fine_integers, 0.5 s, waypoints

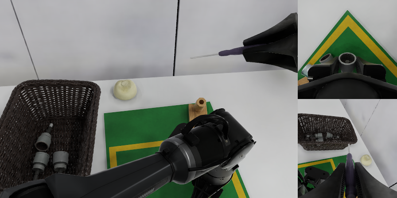R 323 -198 339, 46 77 -44, 88 -36 30, 10. L 298 -179 40, 25 -16 -96, -67 68 -29, 32. Camera 5 -9 583, 70 -10 -71, -14 -99 0
32267,-19795,33941,-18659,-15152,-14039,1036,29772,-17904,3983,-11327,27271,-3722,3234

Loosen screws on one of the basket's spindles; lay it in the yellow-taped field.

32267,-19795,33941,-18659,-15152,-14039,0,29958,-17760,2397,-11249,27152,-3322,0
